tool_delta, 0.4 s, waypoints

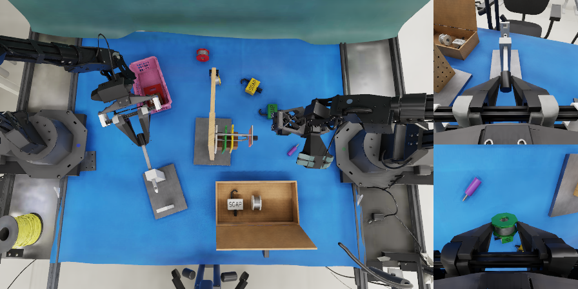R 196 703 176, -30 95 2, -95 -30 1, 38. L -192 658 139, 30 34 -89, -95 0 -32, 18. Camera 771, 1 98 19, 100 -1 0

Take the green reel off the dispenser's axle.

R489491510508501502493 L500500500500501499496
